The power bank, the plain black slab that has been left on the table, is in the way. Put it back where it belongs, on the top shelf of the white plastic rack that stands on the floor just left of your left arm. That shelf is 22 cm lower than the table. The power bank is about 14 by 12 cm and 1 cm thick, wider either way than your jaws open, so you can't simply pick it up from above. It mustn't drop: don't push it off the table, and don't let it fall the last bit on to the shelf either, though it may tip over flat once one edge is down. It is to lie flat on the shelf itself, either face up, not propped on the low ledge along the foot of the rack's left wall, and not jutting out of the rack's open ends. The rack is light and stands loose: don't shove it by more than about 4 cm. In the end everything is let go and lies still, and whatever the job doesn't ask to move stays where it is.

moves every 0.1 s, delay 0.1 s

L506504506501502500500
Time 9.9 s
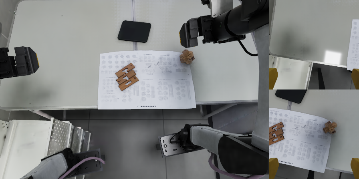C571 R555601329487587547597503522094 L430596301490587548599503516094

L511509511501504499500
L526520525503508499500
L537527535505511498500
L546534541504513497500
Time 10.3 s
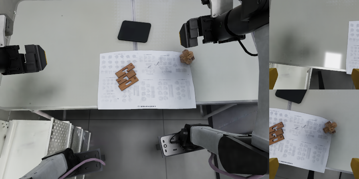C571 R555601329487587547597503522094 L435601308493586551600503508094

L548536541504513496500
L548539544503513496500
L549542544502513496500
L550542544502514496500
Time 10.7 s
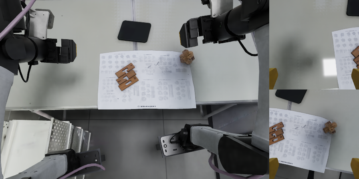C571 R555601329487587547597503522094 L450612324504581558600502491094

L551542543503515496500
L551542543503516496500
L552543542502516496500
L553543542502517496500
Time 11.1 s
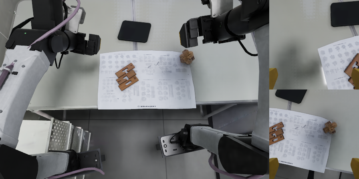C571 R555601329487587547597503522094 L465625342515576563597501475094

L554543542502519497500
L554540543504519497500
L555532548506520497500
L557525550508520496500
